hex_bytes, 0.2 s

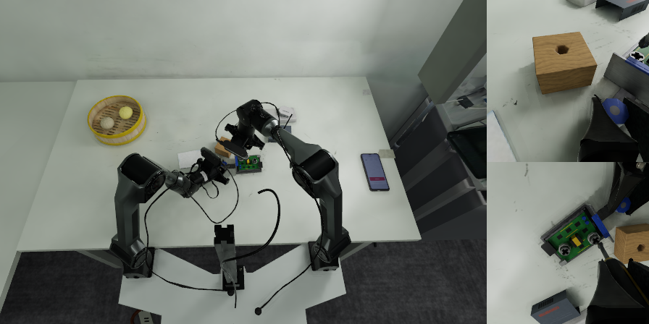R 9 845 546, -9 99 11, -87 -13 48, 23. L -62 953 531, 54 52 66, 78 0 -63, 24. Camera 972, 1 87 50, 100 -1 0

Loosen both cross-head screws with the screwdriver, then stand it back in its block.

8017FC7F57FA80280CFFF800800800800800800FFF
